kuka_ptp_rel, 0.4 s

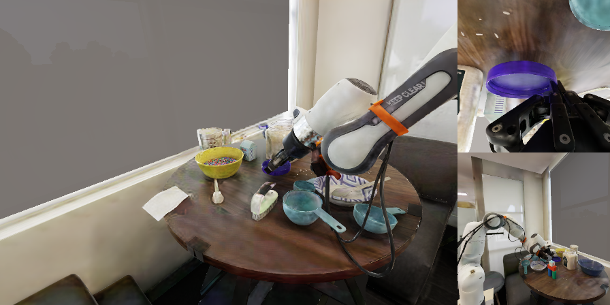R joints 22 10 -14 -131 8 183 -5, 682 79 46, 67 7 -74, -11 99 0, 4. Camera 302 599 374, 68 -63 -38, -70 -70 -9

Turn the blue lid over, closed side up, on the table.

PTP_REL {A1 0.23, A2 -0.11, A3 -0.20, A4 -0.11, A5 0.00, A6 0.03, A7 0.04}
GRIP(0.5)
